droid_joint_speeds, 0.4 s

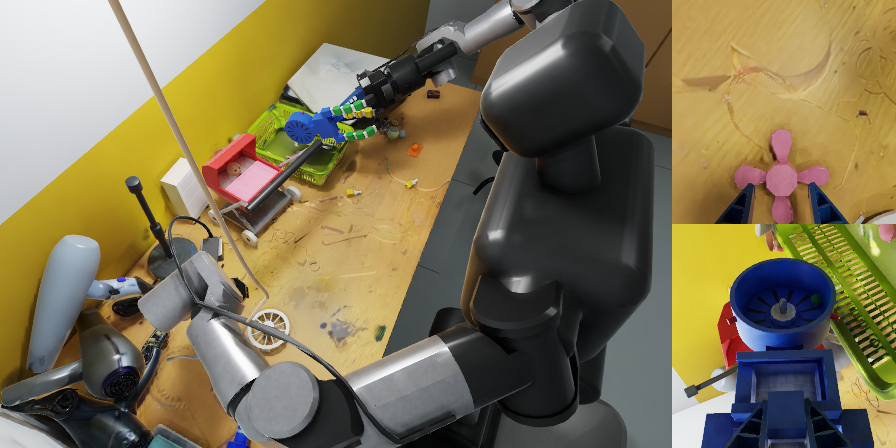R joints 75 -128 -43 -91 -47 -41 56, 489 -283 200, 65 67 -36, -39 -12 -91, 18. L joints -66 61 -58 -72 -84 -61 -56, 509 232 62, 25 -34 -91, -80 -59 0, 28. Camera 118 469 866, 27 -53 -81, -89 -45 0

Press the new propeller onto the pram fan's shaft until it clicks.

[0.31, -0.06, -0.11, 0.02, -0.39, -0.21, -0.12, 1.00, 0.00, 0.00, 0.00, 0.00, 0.00, 0.00, 0.00, 0.72]
